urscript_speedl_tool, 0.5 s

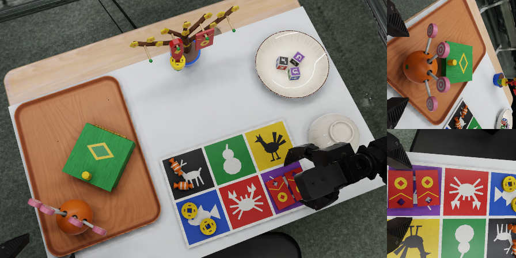R 230 843 110, -28 96 -7, -36 -4 93, 79. L -281 786 -23, 28 68 68, 93 0 -38, 95. Camera 877, 0 96 26, 100 0 0

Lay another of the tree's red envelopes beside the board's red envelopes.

speedl(in_tool([0.050, 0.123, -0.033, -0.61, 0.06, -0.25]), a=5) # right
rq_move(65) # right
speedl(in_tool([0.000, 0.000, 0.000, 0.00, 0.00, 0.00]), a=5) # left
rq_move(31) # left
